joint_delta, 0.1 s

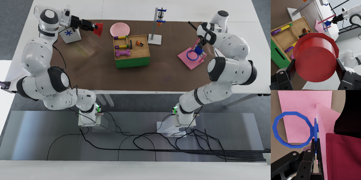R joints 17 -10 -33 -130 -7 122 -45, 481 -542 160, 0 -1 -100, 58 -81 0, 6. L joints -11 -23 18 -127 -55 94 42, 445 292 395, 7 -88 -48, -42 -46 78, 75. Camera -310 20 1193, 36 -1 -93, 1 -100 1

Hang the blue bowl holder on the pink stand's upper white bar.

R499500499482499523501495 L500500500500500500500459
